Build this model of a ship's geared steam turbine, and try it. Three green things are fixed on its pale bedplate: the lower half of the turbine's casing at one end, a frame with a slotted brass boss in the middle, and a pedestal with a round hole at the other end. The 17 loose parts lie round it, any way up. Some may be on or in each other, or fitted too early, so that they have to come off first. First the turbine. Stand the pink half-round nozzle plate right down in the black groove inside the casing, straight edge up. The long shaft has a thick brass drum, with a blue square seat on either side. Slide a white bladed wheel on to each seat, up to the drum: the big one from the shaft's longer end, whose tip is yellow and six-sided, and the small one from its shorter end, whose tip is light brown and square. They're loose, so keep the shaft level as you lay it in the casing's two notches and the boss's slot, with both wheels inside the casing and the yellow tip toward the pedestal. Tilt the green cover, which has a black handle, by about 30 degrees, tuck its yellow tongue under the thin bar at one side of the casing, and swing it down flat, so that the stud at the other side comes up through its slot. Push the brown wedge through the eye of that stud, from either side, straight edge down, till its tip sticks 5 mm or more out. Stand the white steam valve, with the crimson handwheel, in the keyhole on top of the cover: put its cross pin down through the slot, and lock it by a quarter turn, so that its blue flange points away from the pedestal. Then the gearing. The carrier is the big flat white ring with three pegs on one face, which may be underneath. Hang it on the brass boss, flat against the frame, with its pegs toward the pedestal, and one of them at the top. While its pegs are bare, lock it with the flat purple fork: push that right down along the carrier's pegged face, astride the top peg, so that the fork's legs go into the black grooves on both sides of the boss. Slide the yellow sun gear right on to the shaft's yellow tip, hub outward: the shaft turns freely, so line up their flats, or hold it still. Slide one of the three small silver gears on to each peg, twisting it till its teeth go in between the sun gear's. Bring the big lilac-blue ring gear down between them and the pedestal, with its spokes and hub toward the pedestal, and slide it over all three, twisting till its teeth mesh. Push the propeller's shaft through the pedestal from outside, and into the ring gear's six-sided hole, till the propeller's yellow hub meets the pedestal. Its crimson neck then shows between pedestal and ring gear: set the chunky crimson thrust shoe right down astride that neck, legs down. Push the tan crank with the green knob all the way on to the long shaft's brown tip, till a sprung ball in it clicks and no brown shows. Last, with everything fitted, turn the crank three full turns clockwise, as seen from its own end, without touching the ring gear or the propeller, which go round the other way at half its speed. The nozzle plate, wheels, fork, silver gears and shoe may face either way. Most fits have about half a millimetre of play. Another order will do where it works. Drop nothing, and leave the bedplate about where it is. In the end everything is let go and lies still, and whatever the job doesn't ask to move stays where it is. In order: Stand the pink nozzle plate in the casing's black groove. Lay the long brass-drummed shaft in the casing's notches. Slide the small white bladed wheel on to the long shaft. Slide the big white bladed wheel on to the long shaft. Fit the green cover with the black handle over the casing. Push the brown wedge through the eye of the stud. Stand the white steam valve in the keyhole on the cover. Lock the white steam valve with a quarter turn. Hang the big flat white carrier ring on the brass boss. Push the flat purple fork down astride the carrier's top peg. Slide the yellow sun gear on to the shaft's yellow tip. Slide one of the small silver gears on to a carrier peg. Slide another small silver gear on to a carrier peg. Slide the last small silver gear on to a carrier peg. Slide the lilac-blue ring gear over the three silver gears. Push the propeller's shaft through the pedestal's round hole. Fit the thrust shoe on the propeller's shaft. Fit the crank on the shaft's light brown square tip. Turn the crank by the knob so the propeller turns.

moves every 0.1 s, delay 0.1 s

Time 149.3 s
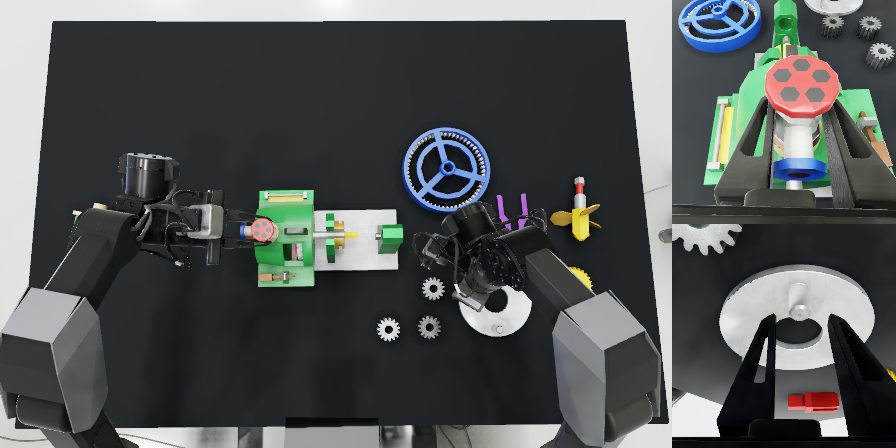C582 R563703253515598490555500583030 L475669272594534496495502400025

hold
hold
hold
R501503500500501501500
R502506499
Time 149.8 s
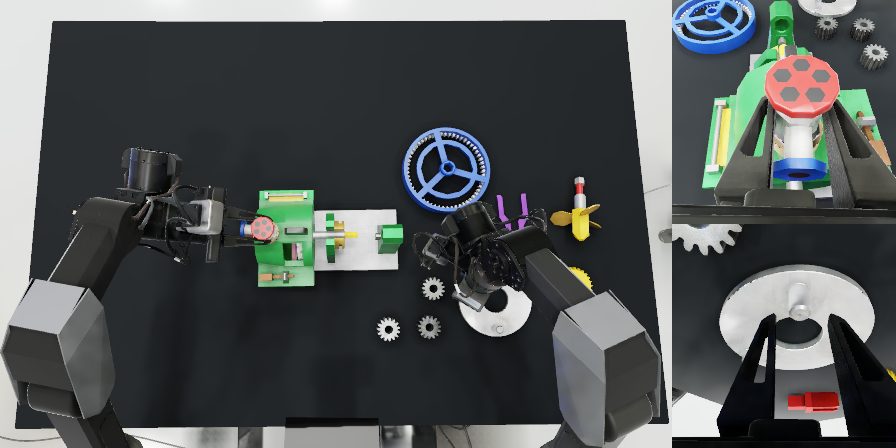C582 R563703253515598490555500583030 L475669272594533494494501400025

R503508499501501501500
R503505499
R503504499
R502506499
